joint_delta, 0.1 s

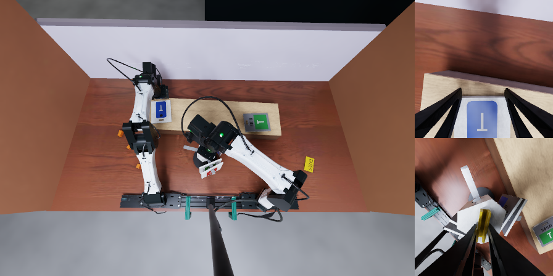R joints 53 99 103 -83 0 -7, 214 25 230, 12 15 -98, 86 -52 3, 20. L joints 7 140 134 -63 0 -3, 556 295 112, 36 3 -93, 12 -99 1, 70. Camera 23 32 896, 34 -1 -94, 1 -100 1

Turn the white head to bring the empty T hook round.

R500506506502508177499 L500500500500500500501
